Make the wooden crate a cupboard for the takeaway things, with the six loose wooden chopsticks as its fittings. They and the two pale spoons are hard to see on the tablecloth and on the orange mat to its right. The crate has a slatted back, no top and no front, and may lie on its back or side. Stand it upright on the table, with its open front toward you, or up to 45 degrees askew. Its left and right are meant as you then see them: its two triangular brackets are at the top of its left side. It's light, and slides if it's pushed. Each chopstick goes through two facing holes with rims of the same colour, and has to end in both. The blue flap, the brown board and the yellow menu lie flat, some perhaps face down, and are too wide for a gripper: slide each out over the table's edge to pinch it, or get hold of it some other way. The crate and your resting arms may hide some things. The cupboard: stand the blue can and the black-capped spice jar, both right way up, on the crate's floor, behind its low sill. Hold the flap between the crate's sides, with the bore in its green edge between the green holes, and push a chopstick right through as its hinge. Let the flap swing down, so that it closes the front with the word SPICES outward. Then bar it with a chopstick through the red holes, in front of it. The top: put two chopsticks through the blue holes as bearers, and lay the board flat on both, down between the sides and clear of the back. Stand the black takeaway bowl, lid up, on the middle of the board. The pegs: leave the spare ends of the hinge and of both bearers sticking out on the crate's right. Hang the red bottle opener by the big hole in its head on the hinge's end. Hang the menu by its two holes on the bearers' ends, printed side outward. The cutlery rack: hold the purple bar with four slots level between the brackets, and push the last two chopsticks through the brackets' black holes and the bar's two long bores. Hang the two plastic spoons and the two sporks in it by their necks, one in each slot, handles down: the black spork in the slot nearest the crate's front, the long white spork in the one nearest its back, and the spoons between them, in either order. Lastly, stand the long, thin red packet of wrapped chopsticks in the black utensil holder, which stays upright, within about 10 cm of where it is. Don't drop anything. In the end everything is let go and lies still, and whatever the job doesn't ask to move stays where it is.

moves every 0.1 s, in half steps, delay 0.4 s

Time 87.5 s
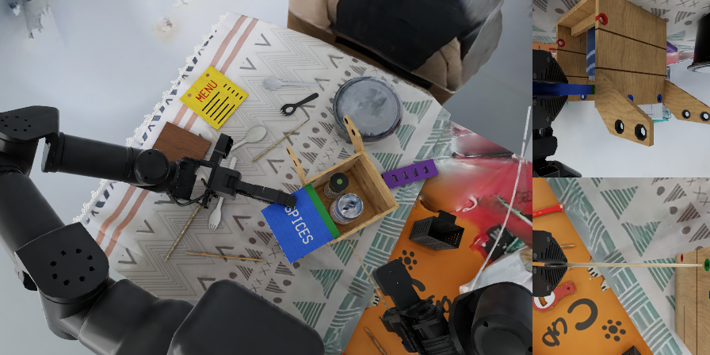C578 R568725224499600499588501547003e612640172 L519725284596501471501400500013e391673297

L512498507
L508498505
L504498502
hold
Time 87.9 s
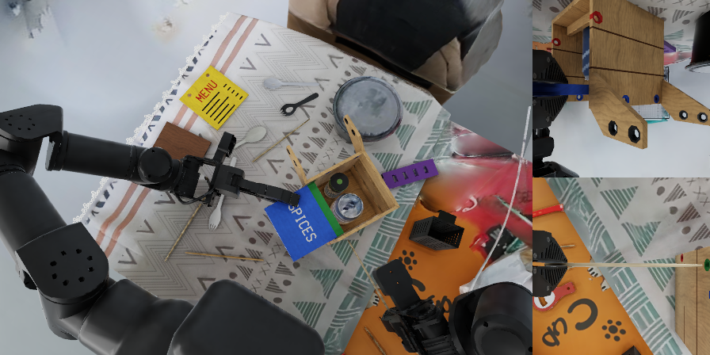C578 R568725224499600499588501547003e612640172 L521725285596501471501400500013e392673298

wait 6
R498500504 L502498499
R495500508499500498497 L502498499500502500490
R497500507
hold
hold
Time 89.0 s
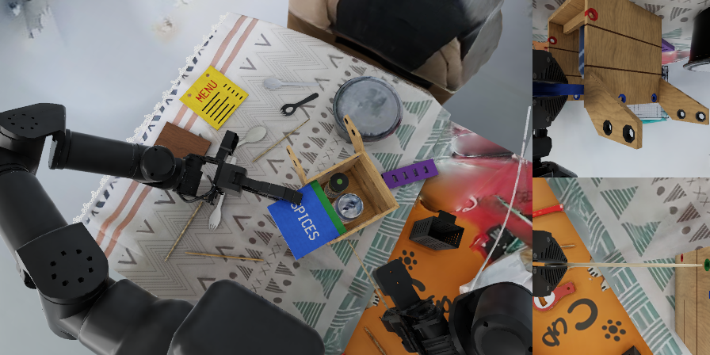C578 R567724225499600500588501547003e612640173 L522725286596501471501400500013e393673298

hold
R502500503
R500500507 L500498500499500498490
R498500508
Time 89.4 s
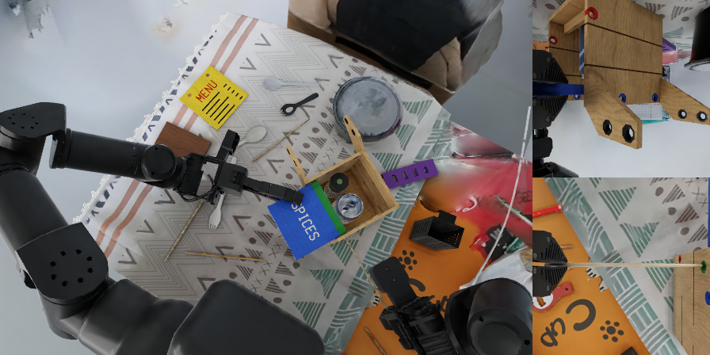C578 R567725225500600499588501548003e612639175 L522725286596500470500400500013e393673298

R497500507
R497500509
R497500509
R495500510
R495502510
